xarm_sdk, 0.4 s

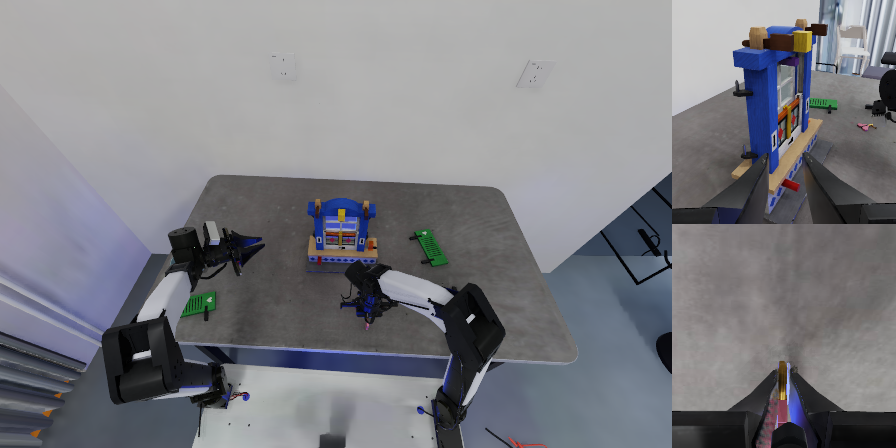R 235 -93 35, 0 1 -100, 7 -100 -1, 5. L 343 230 244, 49 -86 -14, -87 -49 1, 21. Camera -105 -5 890, 64 3 -77, 5 -100 1
right.set_servo_cartesian([235.5, -92.8, 35.0, -179.6, -0.1, 3.9])
right.set_gripper_position(48)
left.set_servo_cartesian([343.3, 229.8, 243.7, 174.1, -82.0, -54.5])
left.set_gripper_position(205)

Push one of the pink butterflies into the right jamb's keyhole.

right.set_servo_cartesian([249.5, -80.2, 87.0, -165.5, -3.5, 1.2])
right.set_gripper_position(0)
left.set_servo_cartesian([334.3, 212.7, 247.0, 127.2, -80.6, -5.2])
left.set_gripper_position(212)
